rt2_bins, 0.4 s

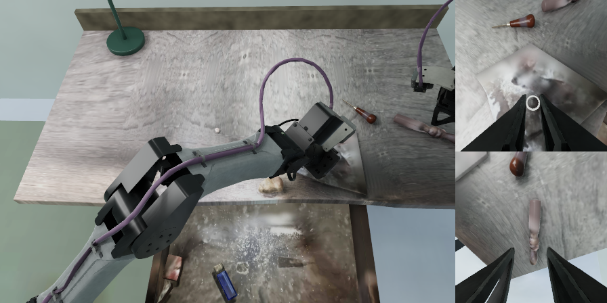R 473 -398 84, 3 8 -100, 90 -44 0, 47. L 396 -147 24, 42 -52 -75, -78 -63 0, 20. Camera 19 29 672, 50 7 -86, 5 -100 -5

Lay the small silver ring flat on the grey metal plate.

0 128 128 128 128 128 128 119 129 129 129 128 128 128 210
